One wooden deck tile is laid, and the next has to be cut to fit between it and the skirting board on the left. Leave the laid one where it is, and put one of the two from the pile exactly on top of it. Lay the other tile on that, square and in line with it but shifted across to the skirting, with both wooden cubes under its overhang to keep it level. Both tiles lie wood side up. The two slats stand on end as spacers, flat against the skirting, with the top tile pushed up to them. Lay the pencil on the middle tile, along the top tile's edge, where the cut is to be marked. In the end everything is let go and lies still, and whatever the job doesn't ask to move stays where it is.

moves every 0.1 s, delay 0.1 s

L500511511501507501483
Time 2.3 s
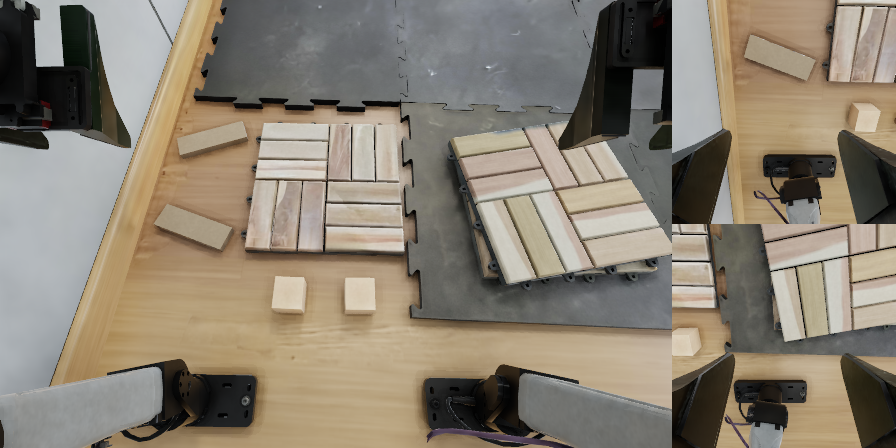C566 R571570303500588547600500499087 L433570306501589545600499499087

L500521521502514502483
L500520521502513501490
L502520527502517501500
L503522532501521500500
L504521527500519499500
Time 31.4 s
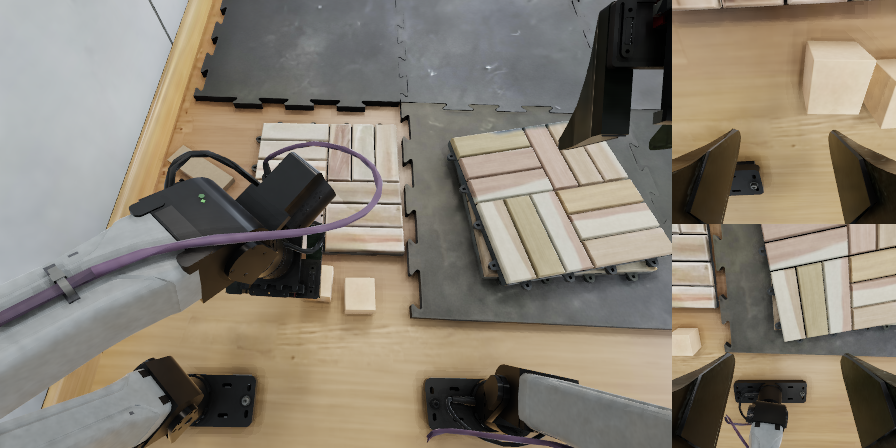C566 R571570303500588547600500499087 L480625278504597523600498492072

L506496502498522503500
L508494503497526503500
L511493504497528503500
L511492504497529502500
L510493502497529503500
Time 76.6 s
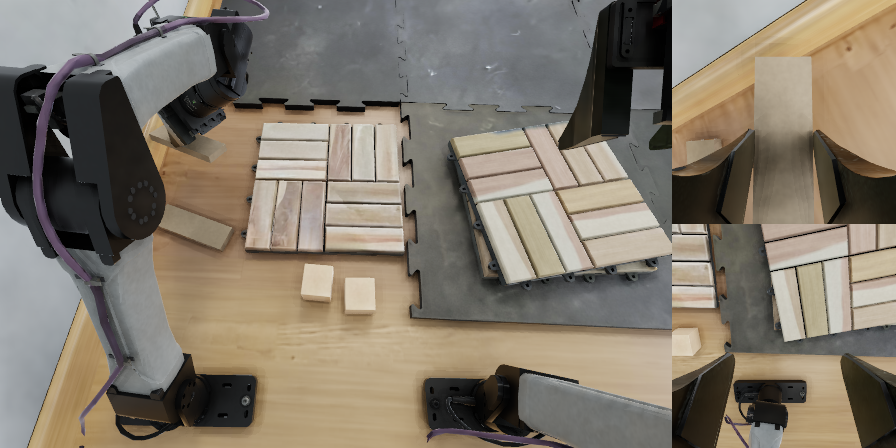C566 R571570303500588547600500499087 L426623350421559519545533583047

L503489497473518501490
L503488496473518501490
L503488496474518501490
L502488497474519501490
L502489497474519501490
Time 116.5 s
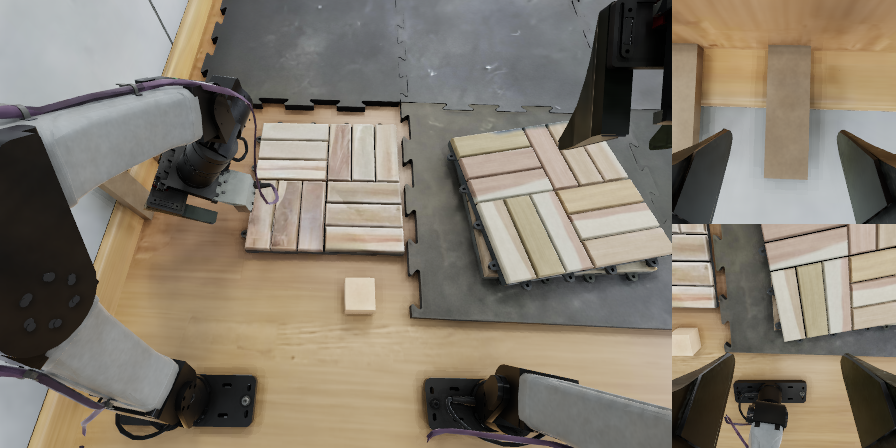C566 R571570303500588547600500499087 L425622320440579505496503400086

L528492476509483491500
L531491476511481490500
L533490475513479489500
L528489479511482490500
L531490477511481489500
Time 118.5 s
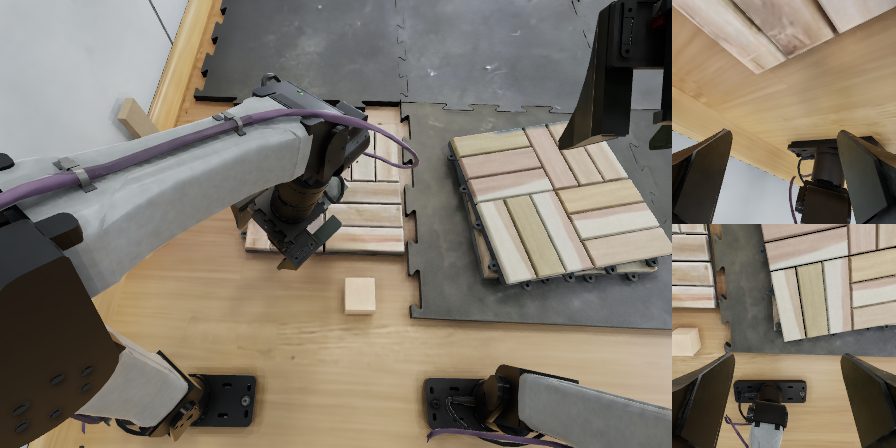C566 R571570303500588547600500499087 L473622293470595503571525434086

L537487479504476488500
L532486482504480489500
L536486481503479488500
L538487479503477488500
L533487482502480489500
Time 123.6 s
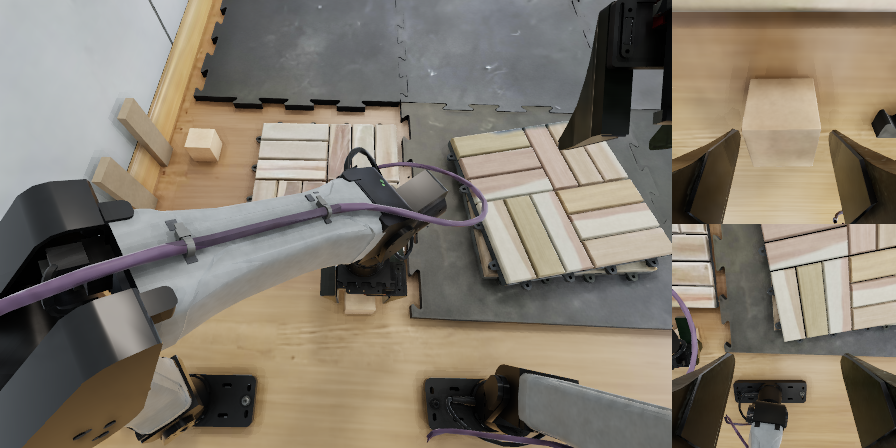C566 R571570303500588547600500499087 L510637276500600502600500498072

L497502501
hold
hold
hold
hold
L500500500500500500460
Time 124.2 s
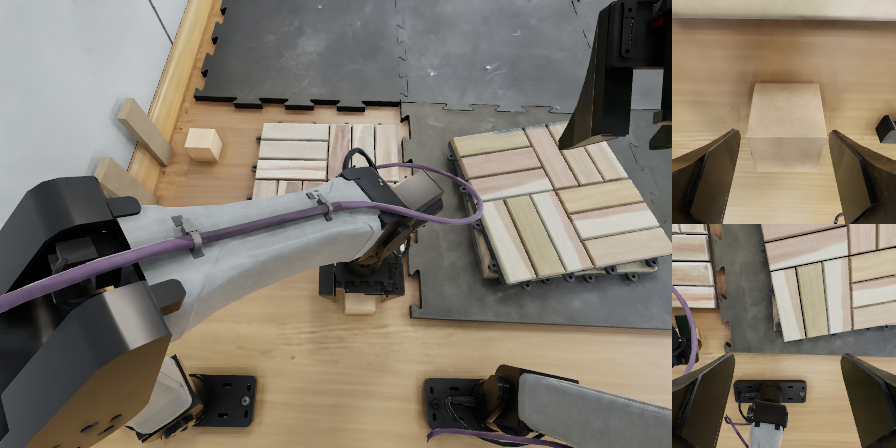C566 R571570303500588547600500499087 L509638276500600501600500499072

L500500500500500500460
L500500500500500500460
L500500500500500500460
L500500500500500500460
L500500500500500500460
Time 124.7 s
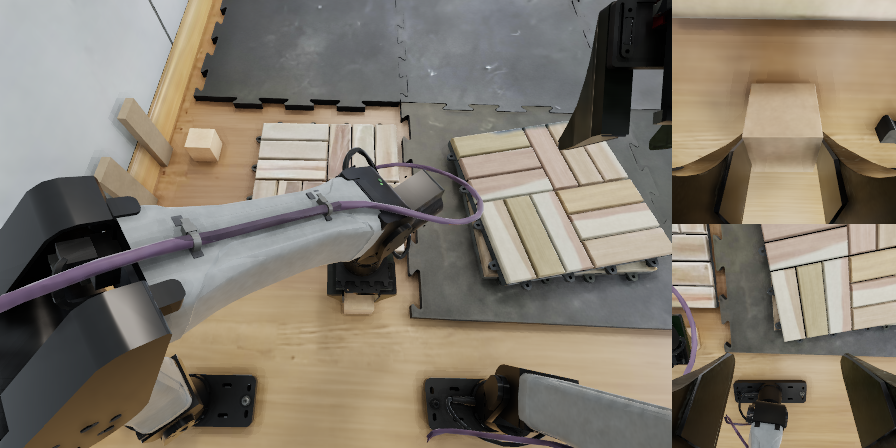C566 R571570303500588547600500499087 L509638276500600501600500499048

L499482500
L499465501
L487459507
L476457514
L470463513
L465470512
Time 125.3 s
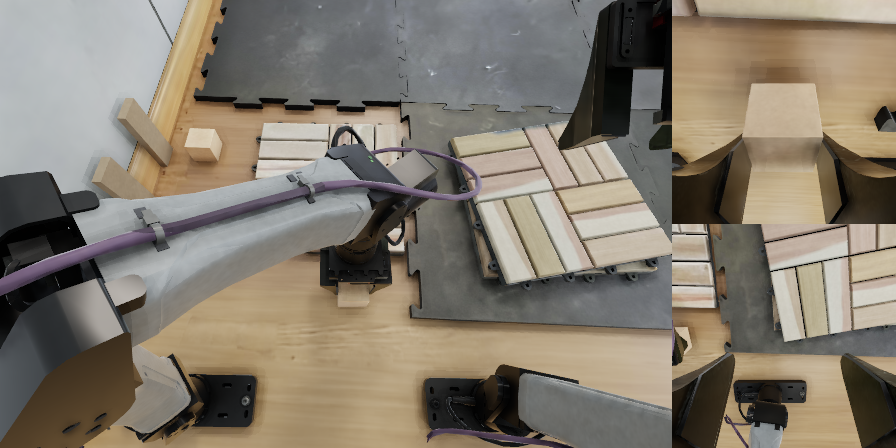C566 R571570303500588547600500499087 L505631279499600500600501502048

L463478512501505500490
L461483513501505500490
L457487512501505501490
L456488512501506501490
L457487512501506500490
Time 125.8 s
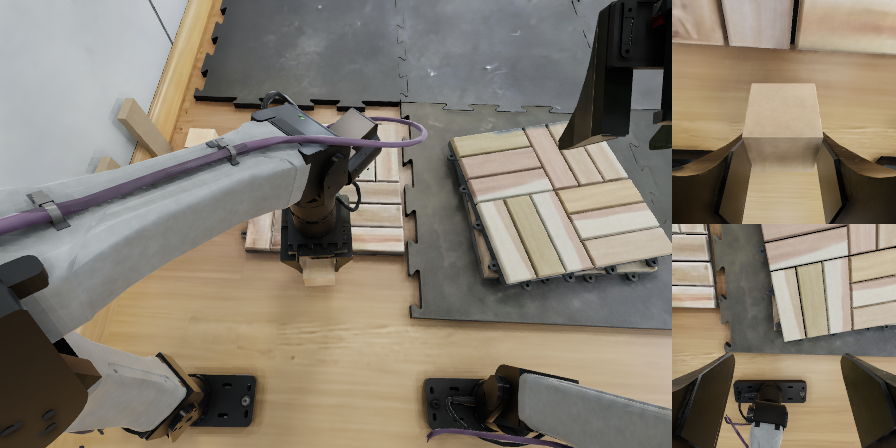C566 R571570303500588547600500499087 L491627287499600501600501503048

L457487514501506500490
L456488513501507500490
L458489512501507501490
L458489511501507501490
L459489512501507501490
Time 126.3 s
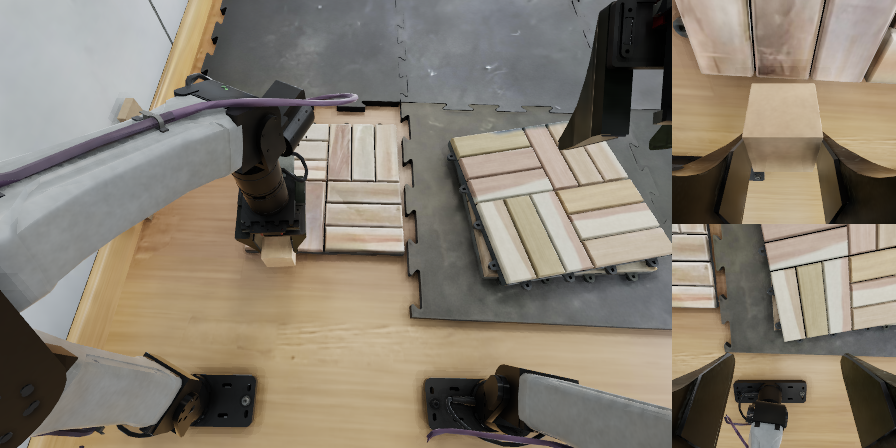C566 R571570303500588547600500499087 L475626295499600500600501503048

L459489512501507501490
L459490514502507501490
L459490516502507501490
L461490517502507501490
L461491520502507501490
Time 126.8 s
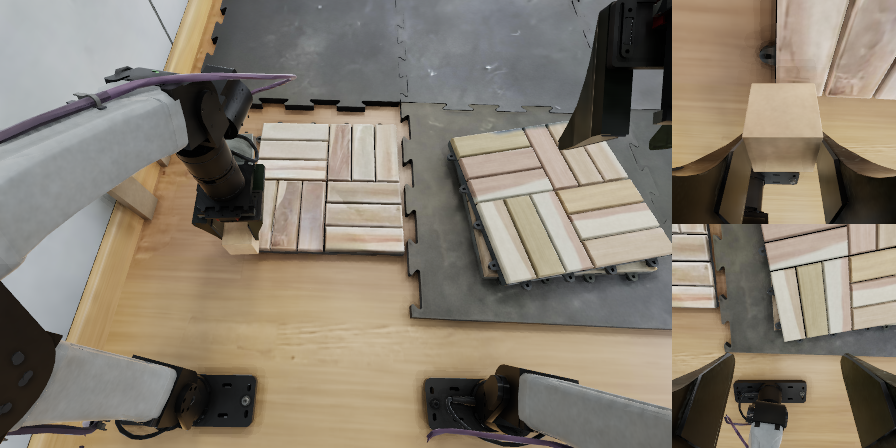C566 R571570303500588547600500499087 L458626301500600500600500502048

L460492522501507501490
L461494521501507501490
L461494521501507501490
L461493521501507501490
L461493521501506501490
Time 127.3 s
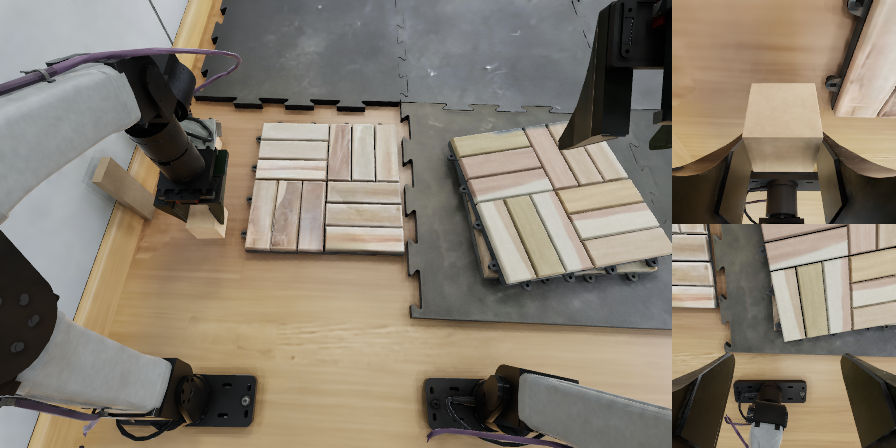C566 R571570303500588547600500499087 L443627309500600501600500501048

L463498519501506501490
L468502515500506501490
L473505514500506501490
L482501513501505501490
L489503512503505502490
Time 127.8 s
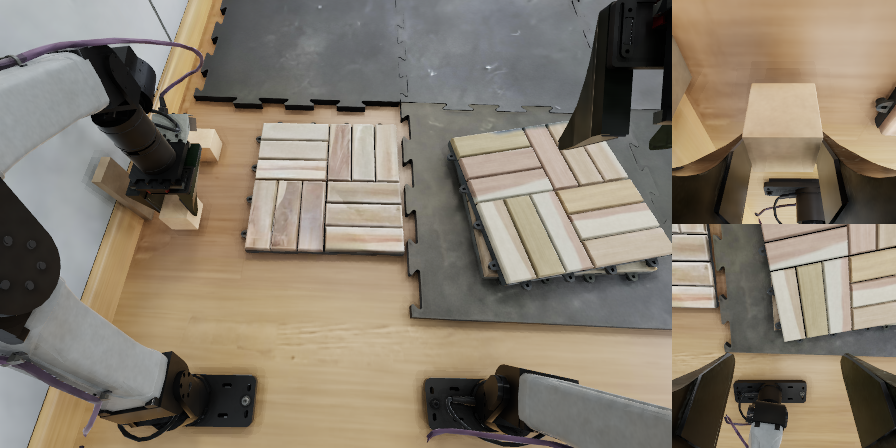C566 R571570303500588547600500499087 L430630313500600498600500499048

L495504511504504502490
L496507510504503502490
L497510507502502501490
L498510503
L498509503
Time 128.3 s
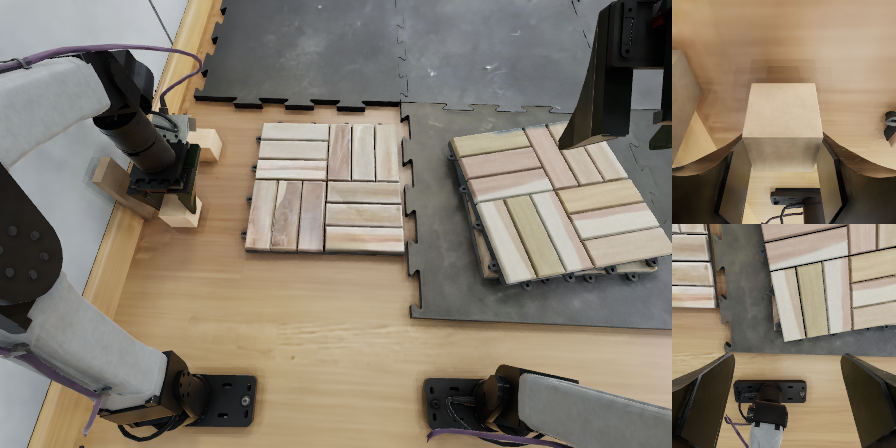C566 R571570303500588547600500499087 L428632316500600501600500497048

L498508503
L498508503
L498509502
L498506502
L498503503
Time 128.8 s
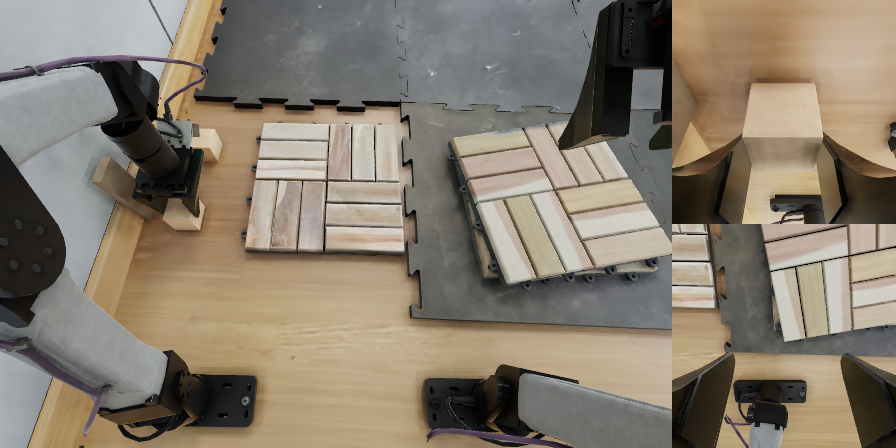C566 R571570303500588547600500499087 L428636316500600500600500497048

L498501503
L498500502
L498500502
L498500501
L498500501
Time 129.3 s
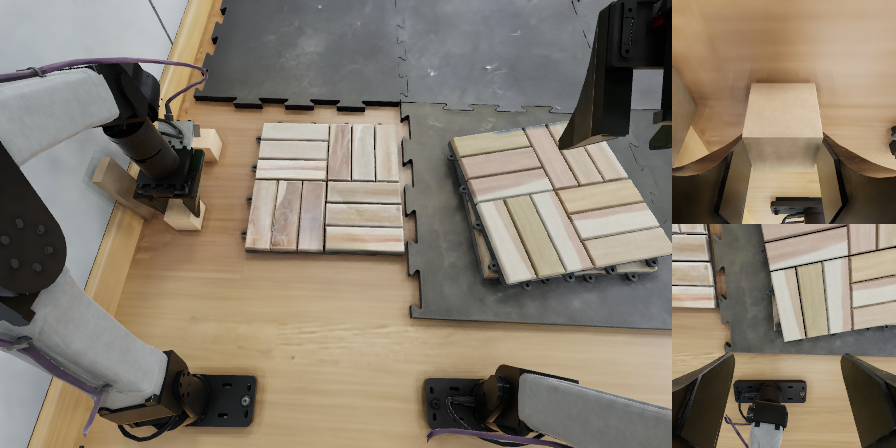C566 R571570303500588547600500499087 L428637316500600501600500497048

L498500501
hold
L499500501500501501524
L499499501500500501524
L499499501501500501522
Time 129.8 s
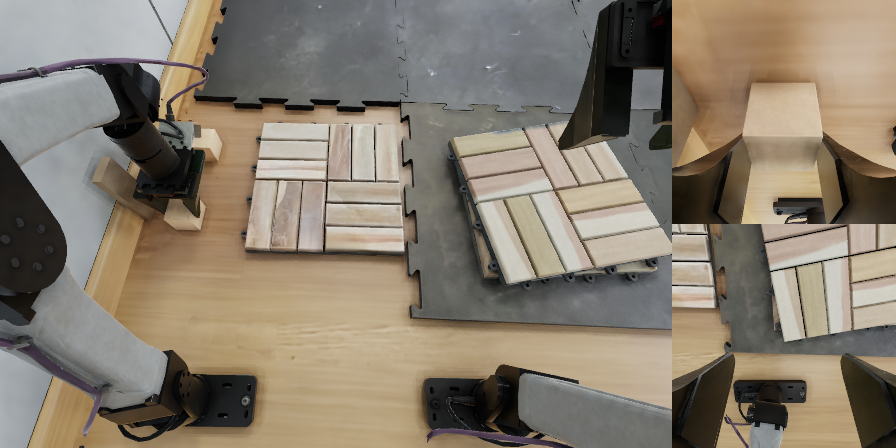C566 R571570303500588547600500499087 L428637316500600501600500495060

hold
hold
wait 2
R511507504500506501500 L501484499
R523515507500512503500 L502469499
R525517509501514503500 L502464499
